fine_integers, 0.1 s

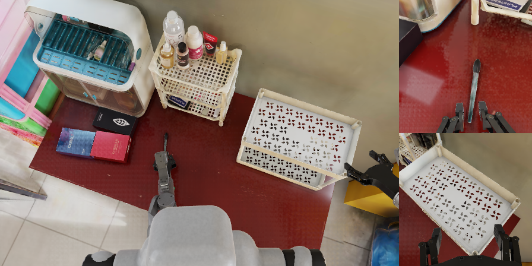R 257 -432 470, 73 32 -60, 39 -92 -1, 72. L 402 143 28, 86 11 -50, 13 -99 1, 21. Camera 64 -11 1344, 31 1 -95, -2 -100 -1
25739,-43176,46961,-26019,-5203,-12959,7240,40175,14332,2766,-26662,-1778,-15369,2112

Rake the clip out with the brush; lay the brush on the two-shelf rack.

25739,-43177,46961,-26019,-5203,-12959,7240,40312,14316,2645,-26644,-1779,-15418,2048
